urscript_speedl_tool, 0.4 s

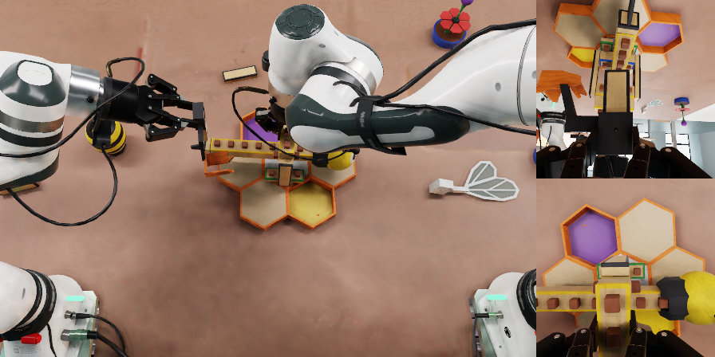R 29 846 425, -1 100 0, 100 1 -6, 32. L -163 758 426, 85 52 8, -11 2 99, 38. Camera 1042, -1 93 36, 100 2 0

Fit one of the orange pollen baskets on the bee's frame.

speedl(in_tool([0.000, 0.000, 0.000, 0.00, 0.00, 0.00]), a=5) # right
rq_move(255) # right
speedl(in_tool([0.019, -0.056, 0.096, 0.11, -0.02, 0.09]), a=5) # left
rq_move(254) # left
